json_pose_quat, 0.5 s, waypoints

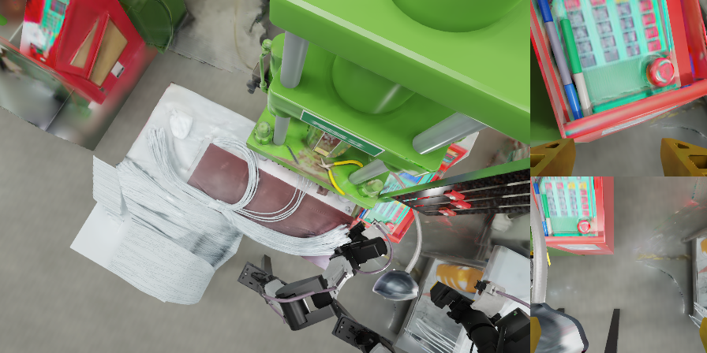R 275 -243 305, 46 1 -89, 0 -100 -2, 94. L 357 -47 48, 63 -32 -71, -32 -94 13, 49. Camera 201 313 1107, 15 8 -99, 47 -88 0
{"right": {"position": [0.275, -0.243, 0.305], "rotation": [0.007, -0.972, 0.001, -0.236], "gripper": 0.094}, "left": {"position": [0.357, -0.047, 0.048], "rotation": [0.124, 0.915, -0.128, 0.361], "gripper": 0.049}}

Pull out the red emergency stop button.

{"right": {"rotation": [0.008, -0.972, 0.001, -0.237]}, "left": {"position": [0.397, -0.120, 0.003], "rotation": [0.158, 0.922, -0.134, 0.326]}}
